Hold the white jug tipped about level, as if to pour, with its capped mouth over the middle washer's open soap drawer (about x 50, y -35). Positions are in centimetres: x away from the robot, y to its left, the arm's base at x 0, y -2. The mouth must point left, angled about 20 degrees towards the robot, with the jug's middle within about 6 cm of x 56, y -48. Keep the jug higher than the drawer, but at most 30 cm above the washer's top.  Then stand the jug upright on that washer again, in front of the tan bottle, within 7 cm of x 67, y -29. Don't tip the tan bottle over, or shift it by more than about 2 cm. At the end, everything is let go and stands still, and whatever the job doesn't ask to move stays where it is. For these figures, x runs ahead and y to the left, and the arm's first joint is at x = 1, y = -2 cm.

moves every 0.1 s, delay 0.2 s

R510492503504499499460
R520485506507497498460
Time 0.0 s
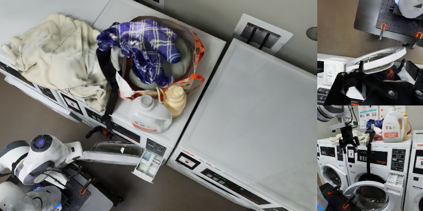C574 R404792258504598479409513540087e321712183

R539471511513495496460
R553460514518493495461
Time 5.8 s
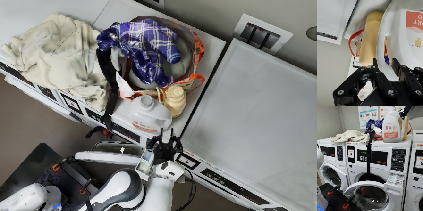C574 R508739298511544589401515504036e392720189

R506509515
R504506510
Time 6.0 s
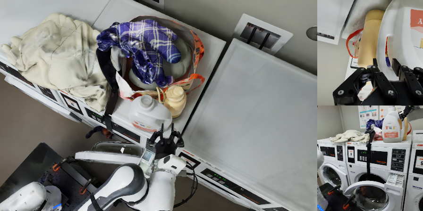C574 R509741300510544589401515503036e394721191

R504505508
R505504507
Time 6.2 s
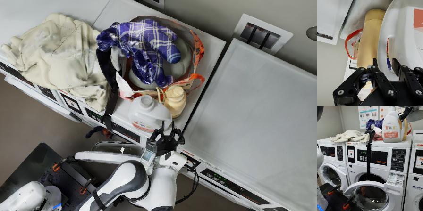C574 R509742303508545589401515501036e396722192

R506504507
R506504507499502502500
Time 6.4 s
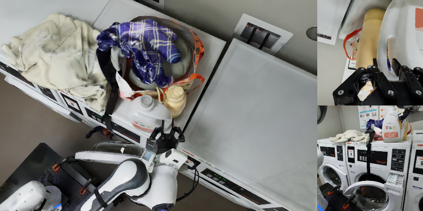C574 R509743305507545589401515500036e397723193

R506503506499503501500
R506503506499503501500
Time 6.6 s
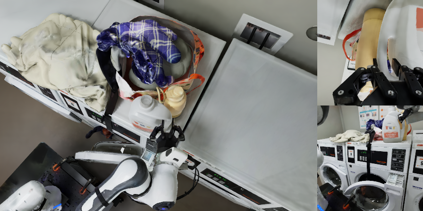C574 R509744306506545589401515500036e398723193

R506503506499503501500
R506503505499503501500
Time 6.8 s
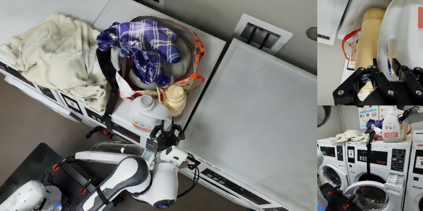C574 R509745307506545589401515500036e399724194

R506502503498503501500
R506501501498503501500
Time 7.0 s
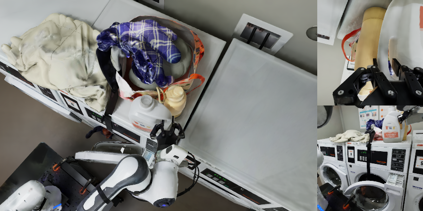C574 R509745309506544589401515500036e399724194

R506500499498503501500
R506499498499503501500
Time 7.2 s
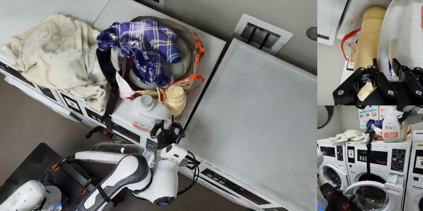C574 R509746309506545589401515499036e399724194

R506499498499503501500
R506499498499503502500
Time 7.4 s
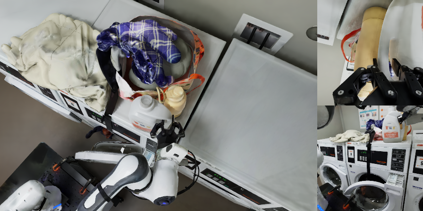C574 R509746309506545589401515499036e400724194

R504499499499503501500
R502499500
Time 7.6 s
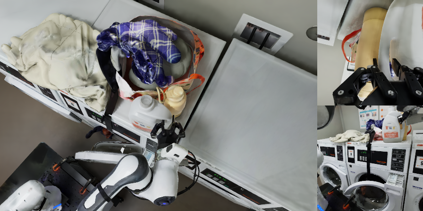C574 R510746309507545589401515500036e400725194

hold
hold
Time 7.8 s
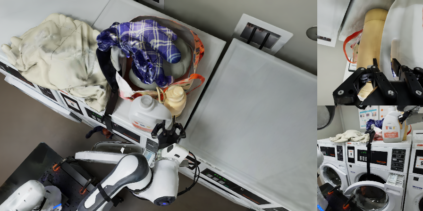C574 R511746309508546588401514502036e400725194

R498499501
R498499501
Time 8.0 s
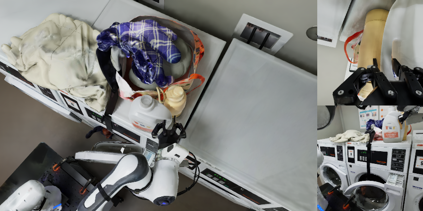C574 R511746309509546588401514502036e400725195

hold
hold
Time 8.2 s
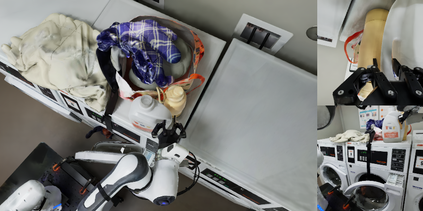C574 R511745309509546588401514502036e400725195

hold
hold
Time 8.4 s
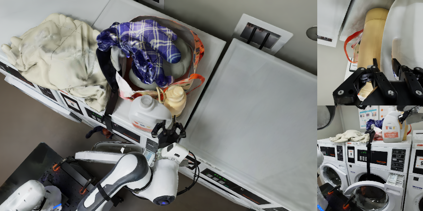C574 R511745309509546588401514502036e400725195

R499501499500500500463
R499501499500500500463
R500501499500500500466
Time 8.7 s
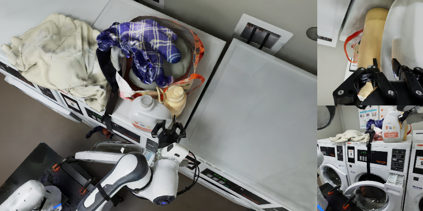C574 R511745309508546588401514502034e400725195

R500500498500500500475
R499500498500500501479
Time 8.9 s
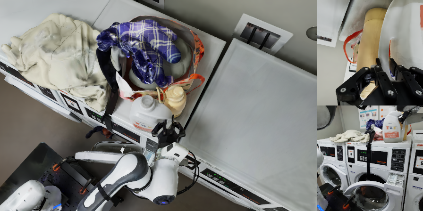C574 R511745309509546588401514502023e400725195

R499500498500500501479
R499500498500500501479
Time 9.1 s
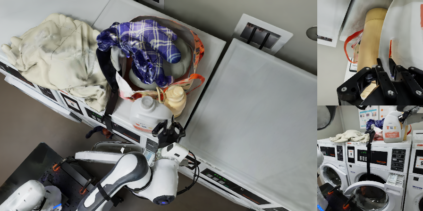C574 R511745309509546589401514502020e400725194

hold
hold
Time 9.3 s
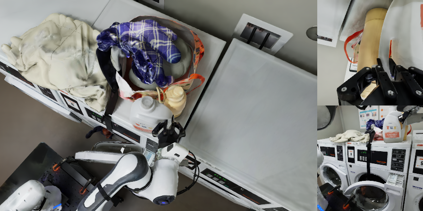C574 R511745309509546589401514503020e400725194

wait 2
R498488497501501498490
R498477494502502496490
R500462487503503489490
R503450481503504481490
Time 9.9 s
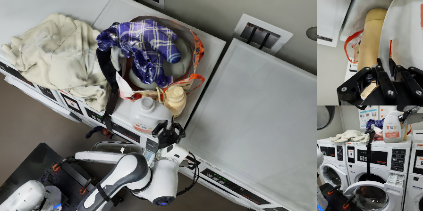C574 R511745308509545589401514503020e399725194

R505450480502503475490
R504455481500502472490
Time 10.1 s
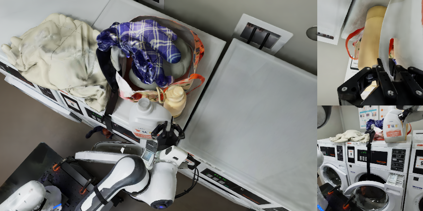C574 R511739305513543589402520504018e397724191

R504464482498501471490
R505469483497501471490
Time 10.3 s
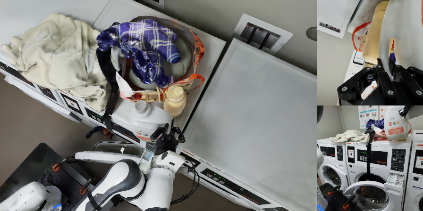C574 R511732301519540590405532506018e394722188

R506472482497501471490
R506473481497501471490
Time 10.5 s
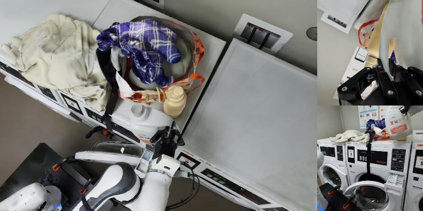C574 R511728298525539589411545505018e391722186

R506475479496500471490
R506476478496500471490
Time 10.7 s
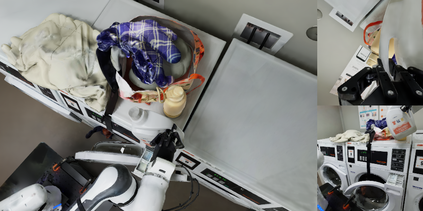C574 R512725294530538587417556504018e389721184

R507478477495498471490
R507480477494497472490
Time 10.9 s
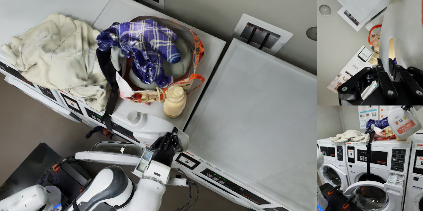C574 R513724291534537586423564503018e387721182

R507483477494496472490
R508485478493495472490
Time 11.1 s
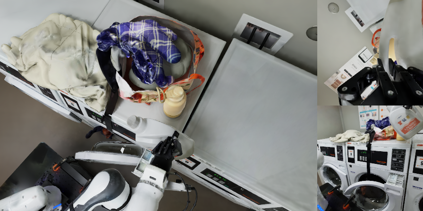C574 R514722286539537584434575498018e385721179

R508488478493495472490
R508490479492495472490
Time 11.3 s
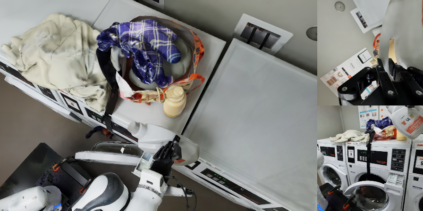C574 R515721282542536583443582493018e385722177

R508492480492496472490
R507494482491496471490
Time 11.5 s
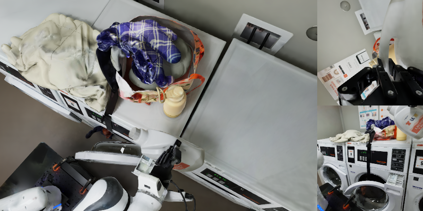C574 R516722277544536582454588487018e384724174

R507497484491497471490
R507499486491497473490
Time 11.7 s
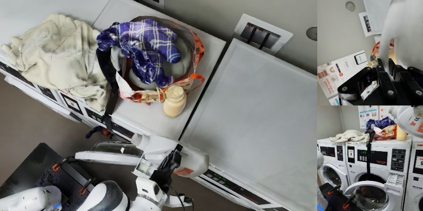C574 R517722273547535581464592481017e384726172

R505497492494497479490
R505497495495497481490
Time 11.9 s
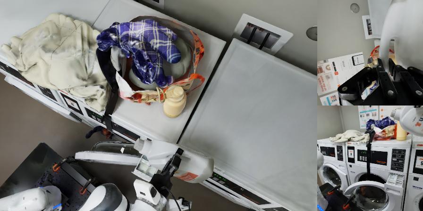C574 R519724270551534579475594476017e383727169

R505496497495498482490
R505496498496498482490
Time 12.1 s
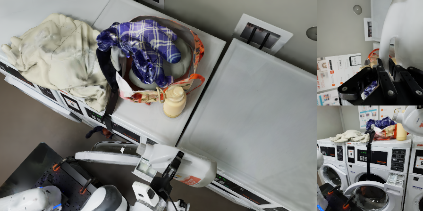C574 R519725268552533579482594472017e383729168

R505497498496498483490
R505496500497499486490
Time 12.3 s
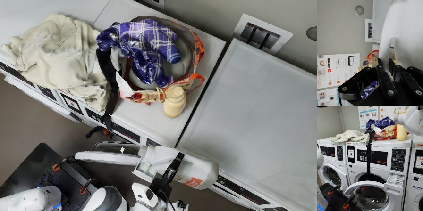C574 R520726267554532578488594469017e383730167

R506497500497499487490
R506498500497499486490
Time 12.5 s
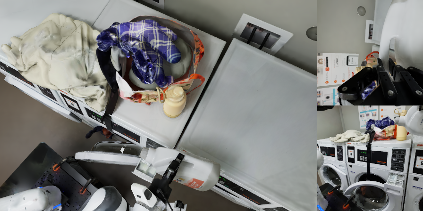C574 R520726267554531578492594468017e383730166

R507499500496500486490
R507498500497500488490
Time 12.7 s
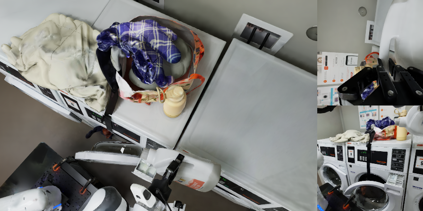C574 R520727266555531578496594466017e384731165

R506497501498500491490e508509497
R505495502499500493490e508508498
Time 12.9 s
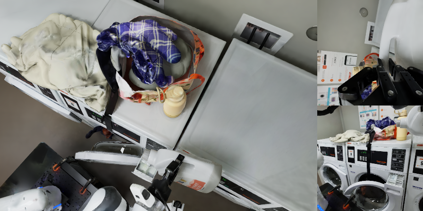C574 R520728266557530577500593464017e384732164

R505493503500500494490
R505493504502500495490
